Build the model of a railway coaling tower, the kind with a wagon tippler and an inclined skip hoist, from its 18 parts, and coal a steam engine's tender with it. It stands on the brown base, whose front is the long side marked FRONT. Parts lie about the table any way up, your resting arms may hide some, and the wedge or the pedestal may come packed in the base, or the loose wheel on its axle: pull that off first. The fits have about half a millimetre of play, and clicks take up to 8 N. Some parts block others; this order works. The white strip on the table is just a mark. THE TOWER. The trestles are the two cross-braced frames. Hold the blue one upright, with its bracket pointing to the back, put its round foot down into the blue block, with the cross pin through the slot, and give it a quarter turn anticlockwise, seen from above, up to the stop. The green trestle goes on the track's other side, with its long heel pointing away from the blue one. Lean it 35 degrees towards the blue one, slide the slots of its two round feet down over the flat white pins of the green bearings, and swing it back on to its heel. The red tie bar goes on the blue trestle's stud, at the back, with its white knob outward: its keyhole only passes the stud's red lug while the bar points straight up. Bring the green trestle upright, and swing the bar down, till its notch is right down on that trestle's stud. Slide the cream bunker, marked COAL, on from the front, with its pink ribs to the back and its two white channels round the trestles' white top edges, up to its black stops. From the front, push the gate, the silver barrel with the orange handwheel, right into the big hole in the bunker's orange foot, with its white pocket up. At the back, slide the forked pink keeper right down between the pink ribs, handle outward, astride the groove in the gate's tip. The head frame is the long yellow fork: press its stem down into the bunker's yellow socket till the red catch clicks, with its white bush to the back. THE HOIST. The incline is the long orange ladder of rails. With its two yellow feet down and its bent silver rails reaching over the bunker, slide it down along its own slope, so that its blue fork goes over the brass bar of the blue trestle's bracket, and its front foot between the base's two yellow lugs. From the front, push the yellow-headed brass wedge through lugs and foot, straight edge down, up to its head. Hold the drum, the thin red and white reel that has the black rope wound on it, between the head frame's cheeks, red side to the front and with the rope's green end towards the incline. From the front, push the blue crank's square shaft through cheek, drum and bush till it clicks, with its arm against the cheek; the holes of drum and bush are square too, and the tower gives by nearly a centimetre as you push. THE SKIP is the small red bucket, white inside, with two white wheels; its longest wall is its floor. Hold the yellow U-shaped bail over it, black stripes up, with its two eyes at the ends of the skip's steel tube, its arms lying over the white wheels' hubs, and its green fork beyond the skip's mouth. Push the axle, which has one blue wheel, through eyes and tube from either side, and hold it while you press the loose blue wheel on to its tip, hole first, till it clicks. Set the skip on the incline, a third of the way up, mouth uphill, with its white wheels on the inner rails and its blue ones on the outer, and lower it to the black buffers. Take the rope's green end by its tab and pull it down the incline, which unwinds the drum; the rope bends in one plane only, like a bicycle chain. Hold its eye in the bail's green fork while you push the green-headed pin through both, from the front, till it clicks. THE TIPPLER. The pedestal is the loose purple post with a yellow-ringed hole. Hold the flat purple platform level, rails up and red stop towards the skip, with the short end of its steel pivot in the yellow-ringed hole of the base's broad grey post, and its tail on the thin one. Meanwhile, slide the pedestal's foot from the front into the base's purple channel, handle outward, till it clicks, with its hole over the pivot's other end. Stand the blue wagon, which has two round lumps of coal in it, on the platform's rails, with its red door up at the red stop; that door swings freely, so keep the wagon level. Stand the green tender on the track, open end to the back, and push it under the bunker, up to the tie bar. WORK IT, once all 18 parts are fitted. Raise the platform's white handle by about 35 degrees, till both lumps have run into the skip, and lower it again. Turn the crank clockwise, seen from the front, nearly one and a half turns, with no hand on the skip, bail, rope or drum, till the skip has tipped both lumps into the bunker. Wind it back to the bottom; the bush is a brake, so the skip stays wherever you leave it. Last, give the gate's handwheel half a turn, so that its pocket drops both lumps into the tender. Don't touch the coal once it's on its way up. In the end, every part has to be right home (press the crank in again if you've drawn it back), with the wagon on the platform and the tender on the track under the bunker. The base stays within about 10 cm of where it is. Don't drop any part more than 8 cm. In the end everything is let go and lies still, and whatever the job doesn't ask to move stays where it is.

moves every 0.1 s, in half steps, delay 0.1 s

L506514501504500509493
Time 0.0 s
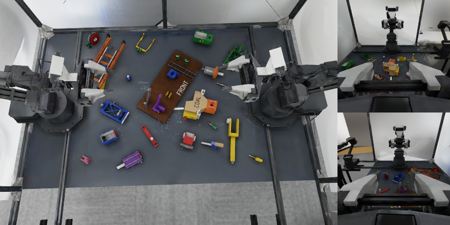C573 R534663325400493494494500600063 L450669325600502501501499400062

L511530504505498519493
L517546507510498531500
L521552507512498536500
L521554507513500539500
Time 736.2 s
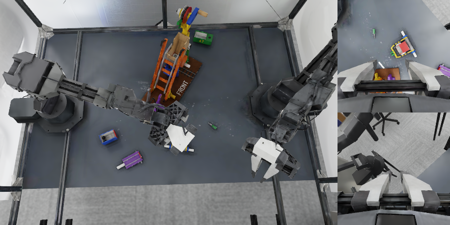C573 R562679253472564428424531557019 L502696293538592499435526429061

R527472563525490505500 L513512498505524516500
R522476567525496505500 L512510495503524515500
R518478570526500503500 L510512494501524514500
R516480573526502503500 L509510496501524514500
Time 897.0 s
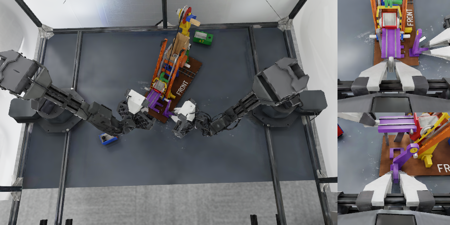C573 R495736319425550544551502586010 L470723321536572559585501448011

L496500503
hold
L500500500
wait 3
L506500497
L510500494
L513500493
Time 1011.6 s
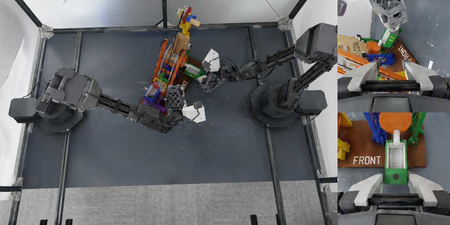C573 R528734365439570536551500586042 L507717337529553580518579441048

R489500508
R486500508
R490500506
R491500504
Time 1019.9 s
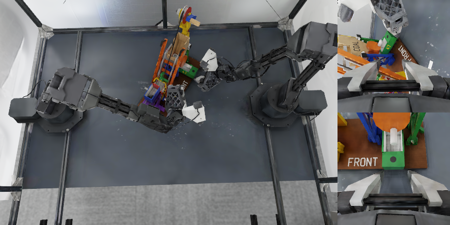C573 R527738366439571536551500586051 L507717337529553580518579441048

R497494494
R498494492
R496496495
R497498496
hold
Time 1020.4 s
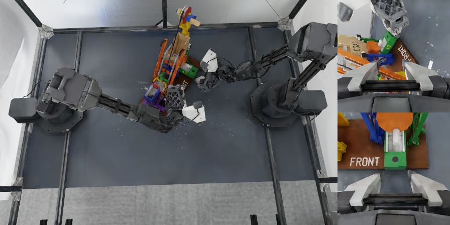C573 R526737365438570536550500586051 L507717337529553580518579441048

hold
R500500500500498500460
R500500500500500500460
R501500503500500500473
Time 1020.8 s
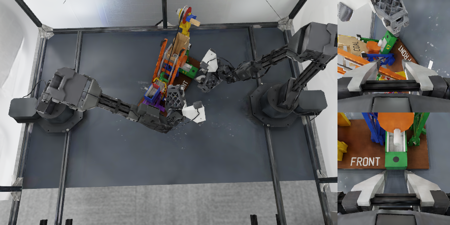C573 R526737365438570535550500587017 L507717337529553580518579441048

R501500503500500500493
hold
hold
hold
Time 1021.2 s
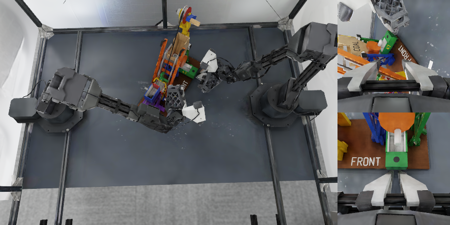C573 R526737365438570535550500587010 L507717337529553580518579441048

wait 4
R495500504
R492500507
R489500508
R483500509
R481502510
R482502508
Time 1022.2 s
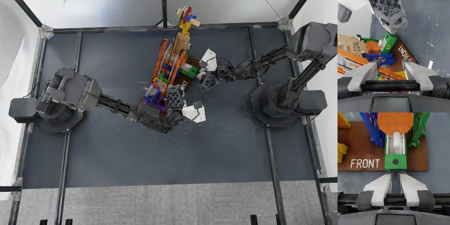C573 R525737366438570535550500587010 L507717337529553580518579441048

R481502510
R481502510
R482502511
R481502510
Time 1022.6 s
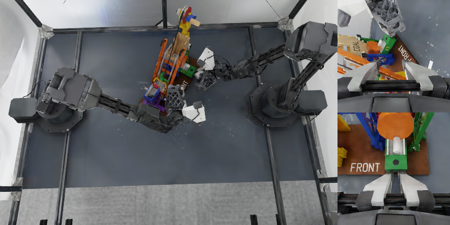C573 R523737368438570535550501586010 L507717337529553580518579441048

R481502510
R483502509
R481502510
R480502512
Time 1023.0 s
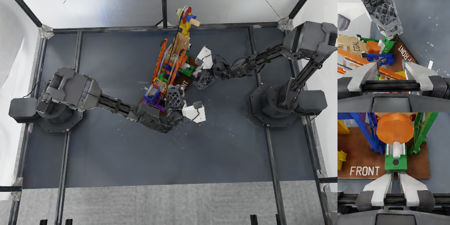C573 R521737369438570535550501586010 L507717337529553580518579441048

R480502512
R483500509
R484500507
R486502508
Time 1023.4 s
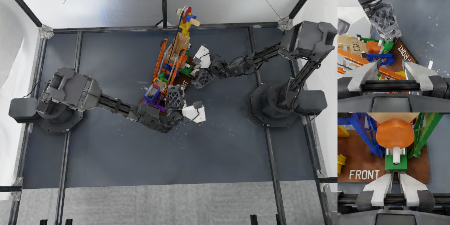C573 R519737370438570535550501586010 L507717337529553580518579441048

R484500507
R486502508
R484500507
R484500507
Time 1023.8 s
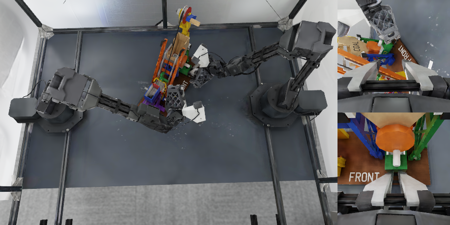C573 R518737371438570535550501586010 L507717337529553580518579441048

R486500508
R487502507
R488500505
R491500504
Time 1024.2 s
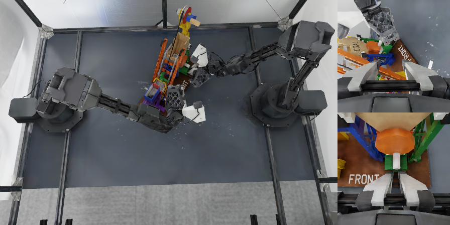C573 R517737371438570535550501586010 L507717337529553580518579441048

R494502503
R494502503
R492500502
R494500503
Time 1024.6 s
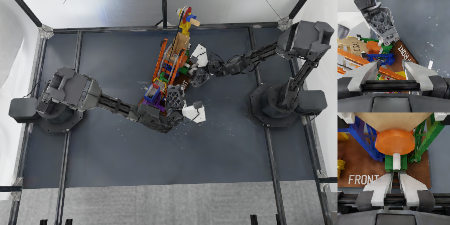C573 R516737371438570535550501587010 L507717337529553580518579441048

R496500503
R500500500
R500500500
hold
R501498498
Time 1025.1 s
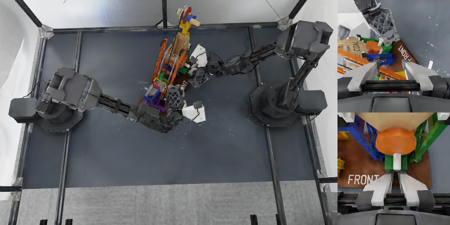C573 R516737371438571535550500587010 L507717337529553580518579441048

R504498497
R504498497
R506498497
R506498494
R521498487 L504472500
R539500476 L508444498503500499500
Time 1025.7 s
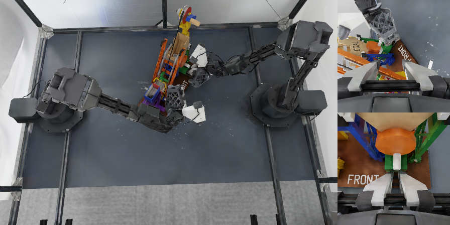C573 R517738371438570535550500587010 L507716337529553580517579441048

R541472475498500499500 L511402497502498497486
R534444476 L513372498501498494486
R510416462492492502500 L500366504493498496492
R494404446481484505500 L486374508487496499500
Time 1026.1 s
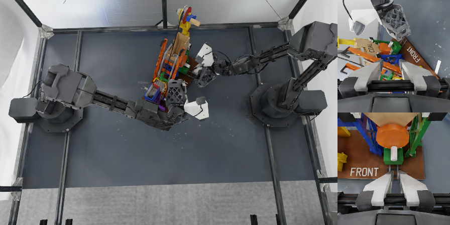C573 R523730369439571535549499587010 L507699337528553580516580442034

R488408443476478510500 L474418510477496503500
R488438464483486509500 L482456513481496501500
R497470485496498500500 L493482512489496499500
R497462480495496497500 L486492513487496502500
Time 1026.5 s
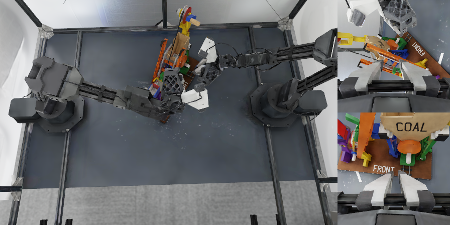C573 R521719362433571522541510591010 L503689338526561575515574434034

R497444473495490497500 L478490511482498504500
R503422465498482495500 L467502514474496506500
R512418463498480495500 L462520515471496507500
R513426464497482496500 L465526510471496507500
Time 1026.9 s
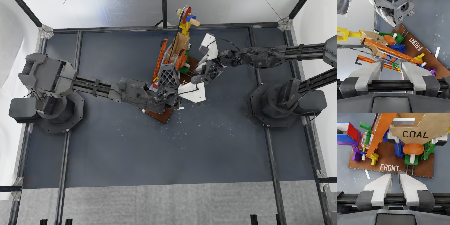C573 R522708358434574515536513593010 L498690339522572566514565425034

R523430467496486495500 L465532506471496507500
R533430470498488492500 L462534502469496506500
R533432473499490493500 L462534502472496505500
R542436478499494493500 L464532498473494503500
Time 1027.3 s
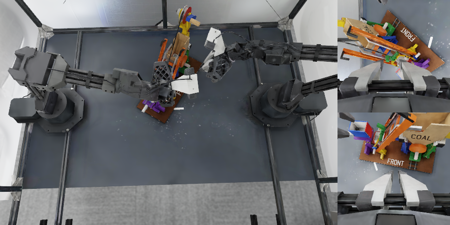C573 R527697353436577510530513595010 L492695339518583553514551415034

R550438480500496491500 L465530497471494502500
R554438482501496489500 L464532494471494502500
R558444487502500488500 L464530494471492502500
R563448489502502488500 L465530492471492502500
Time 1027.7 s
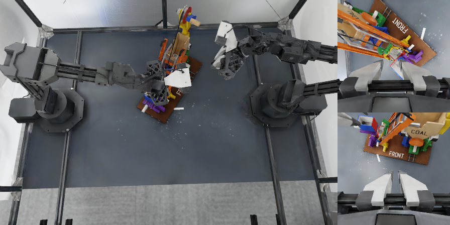C573 R537686350441580509528510595010 L485699338516591539517536408034

R567450491502504488500 L466528490471492502500
R542466494502504492500 L479520493479496500500
R545470498502506492500 L479518493479494500500
R556466499503508490500 L477520487478492499500
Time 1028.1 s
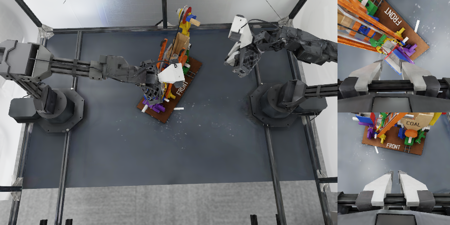C573 R546679349446583512531506595010 L480702336515595526521523405034

R568460497504512489500 L471522486473490499500
R544474499502510492500 L482518492480494498500
R544478499502508492500 L477520487476492498500
R552476497501508489500 L470522481468488496500
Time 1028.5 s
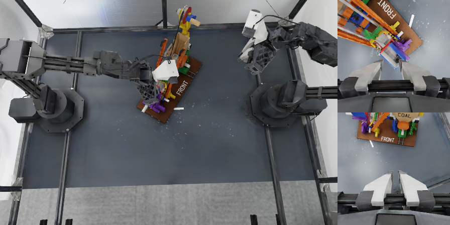C573 R556674349451585518536501593010 L476704334515598514526509404034

R539480496499508493500 L463520477462482495500
R515492497 L464518478461480492500
L468516475461478492500
L471514474462478490500
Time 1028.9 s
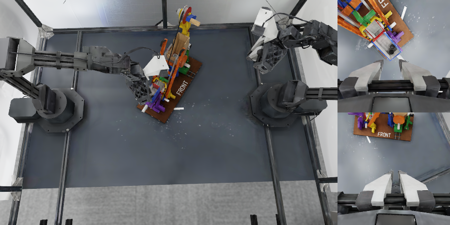C573 R562671349453586520539500592010 L469705329520598494536487408034

L474510476463476488500
L478508478463474488500
R496502500 L480506482463474488500
L481506485465472489500
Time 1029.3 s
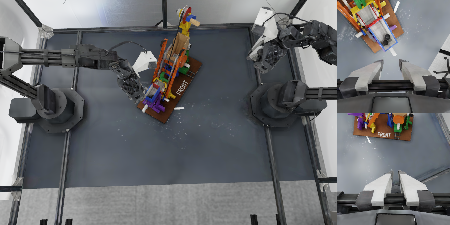C573 R561671349454586520540500592010 L464704325530592477546464419034

L485506489466470488500
L489504491468470487500
L490506494468468487500
L490506497468468487500
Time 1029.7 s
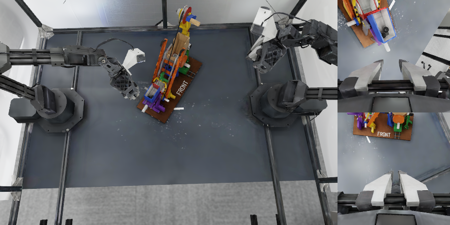C573 R561671349454587520540500592010 L461703323543584466555446436034

L492510502471466486500
L492512507472466489500
L496536507479472493500
L499552506484480496500
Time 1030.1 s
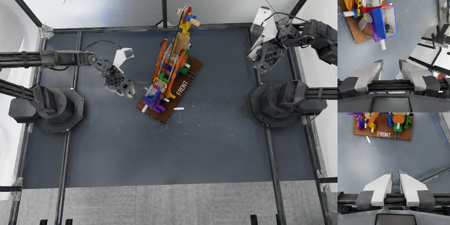C573 R561671349454587520540500592010 L460703323557574464559432456034

L499560506489484499500
L499552506489488503500
L505546503493492505500
L510542499494496506500
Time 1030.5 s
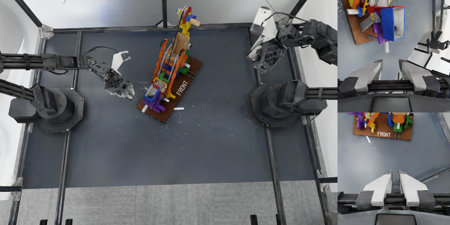C573 R561671349454587519540500592010 L460709324562570464559429462034

L512540495497496505500
L509538491497498505500
L508536491496500507500
L507536492496500507500
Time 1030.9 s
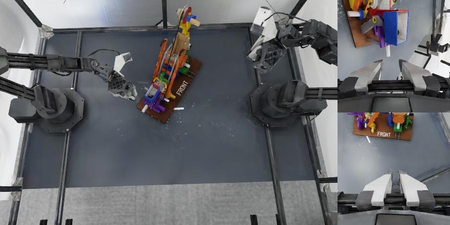C573 R561671349454587519540500592010 L462712323562570465560429463034

L508536491496500507500
L507532492497500505500
L504526493497500505500
L500524496497500505500
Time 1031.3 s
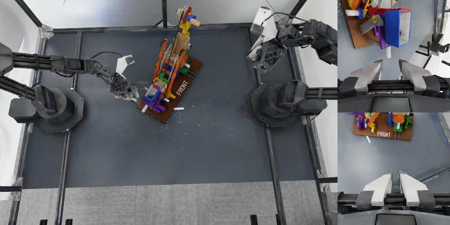C573 R561671349454587519540500592010 L463714323562570465560429463034

L499522497499500506500
L499522497499500506500
L499522497497500505500
L499516497
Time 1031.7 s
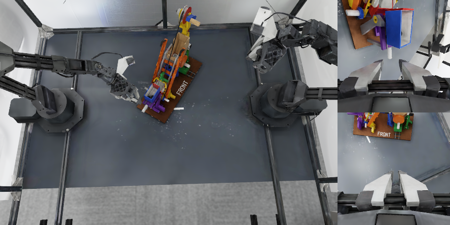C573 R561671349454587519540500592010 L463716323561571465561429463034

L498510499
L498504499
hold
hold
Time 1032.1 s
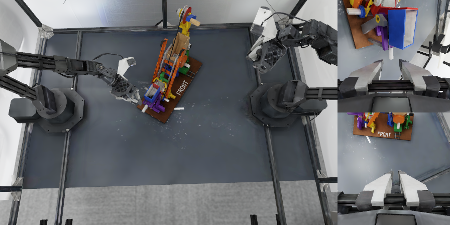C573 R561671349454587519540500592010 L463717322561571464561430464034

hold
L505510496
L512518491
L518522487499500502500
L519520486
L521516491
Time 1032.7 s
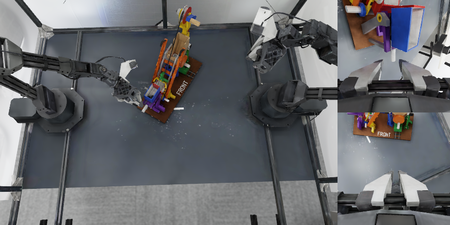C573 R561671349454587519540500592010 L464720321559572464562430465034

L522506494
L524502495
L524500495
L521500496
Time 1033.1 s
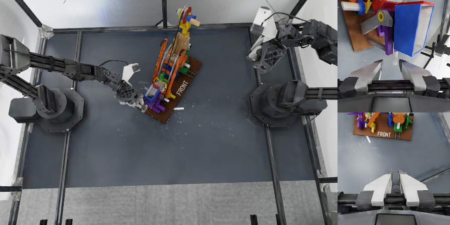C573 R561671349454587519540500592010 L466724319559572463563431465034

L521500496
L521500496
L518496496
L516490500
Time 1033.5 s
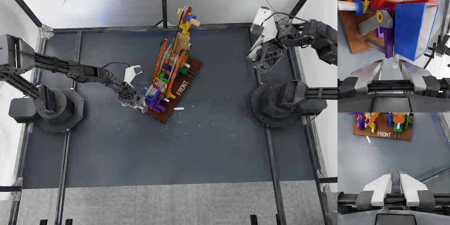C573 R561671349454587519540500592010 L468726318559572463563431465034

L513490501
L511490501
L511490501
L511490501
L509492500
L506494501
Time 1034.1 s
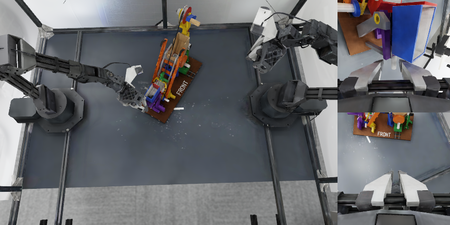C573 R561671349454587519540500592010 L469725318560572464562430465034

L504494500
hold
L500498500500500500484
L500500500500500500484
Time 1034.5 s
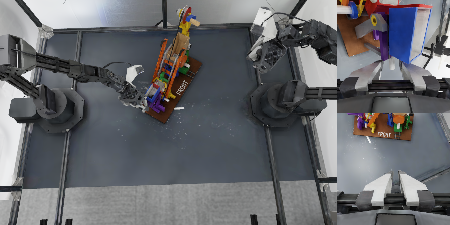C573 R561671349454587519540500592010 L469725318560571464562430465027

L500498500500500500491
hold
hold
hold
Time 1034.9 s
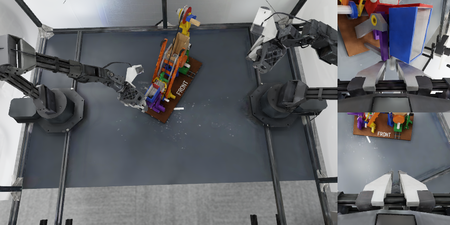C573 R561671349454587519540500592010 L469725318560571464562430464018

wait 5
L501492498492500502500
L500486500484500507500
L499486502483500509500
L500486509485500510500
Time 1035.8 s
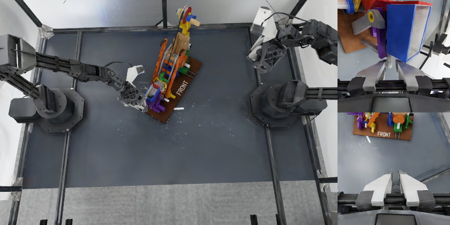C573 R561671349454587519540500592010 L469723317557571458564430469018

L501486507482500511500
L501488507482500511500
L501490510482498513500
L500492509482498513500
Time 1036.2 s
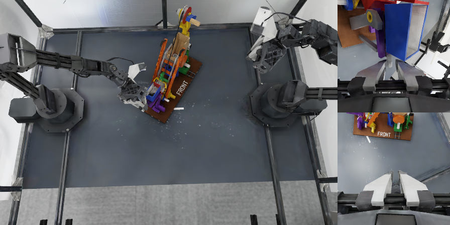C573 R561671349454587519540500592010 L469719318553569451568431476018

L501492510482500513500
L501492510482500513500
L501492510482498513500
L501492510482498513500
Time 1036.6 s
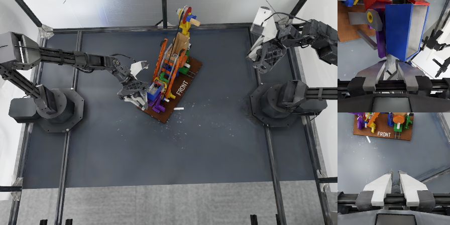C573 R561671349454587519540500592010 L470716318548567444573434483018

L502492513482498513500
L502492513482498513500
L502492513482498513500
L502492513480498512500
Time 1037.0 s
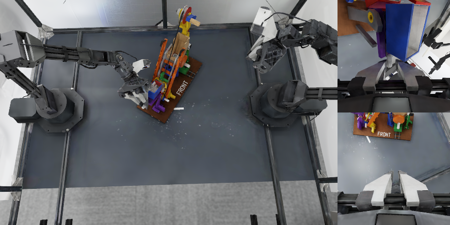C573 R561671349454587519540500592010 L470714319544564437577437490018

L504490514480498512500
L504492514480498512500
L504492514480498512500
L504492514479498513500
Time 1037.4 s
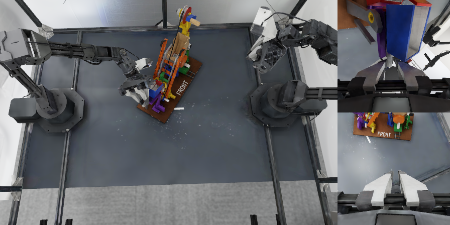C573 R561671349454587519540500592010 L471712320539559430581442496018

L504492514482498513500
L503496511488498509500
L502500508493498505500
L501504507
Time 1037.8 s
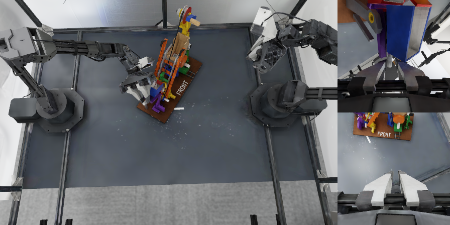C573 R561671349454587519540500592010 L471710321536556425584446500018

L499504506
L501504507
L501504507
L500502504
hold
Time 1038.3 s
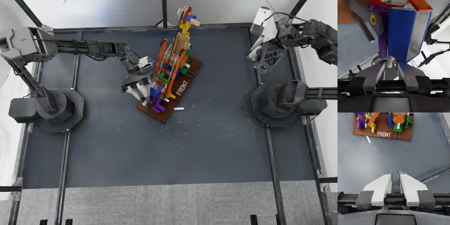C573 R561671349454587519540500592010 L471710322537555425584446501018

hold
hold
L499506497506498497500
L498510495514500492500
L495514488518500489500
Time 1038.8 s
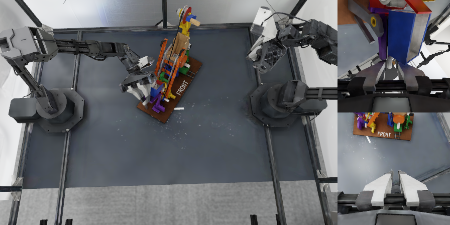C573 R561671349454587519540500592010 L472712323539557427584445502018

L491510483518502487500
L490512481520504488500
L490512481520504488500
L490512481520504488500
